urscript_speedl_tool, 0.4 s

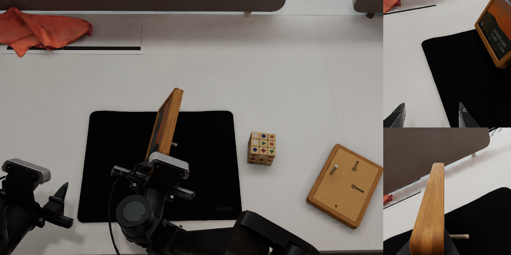R -43 747 372, 15 8 99, 91 37 -17, 21. L -251 724 288, 28 48 83, 95 0 -32, 51. Camera 857, 2 87 50, 100 -3 0

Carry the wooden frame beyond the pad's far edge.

speedl(in_tool([0.008, 0.008, 0.011, 0.09, -0.04, -0.02]), a=5) # right
rq_move(255) # right
speedl(in_tool([0.000, 0.000, 0.000, 0.00, 0.00, 0.00]), a=5) # left
rq_move(109) # left
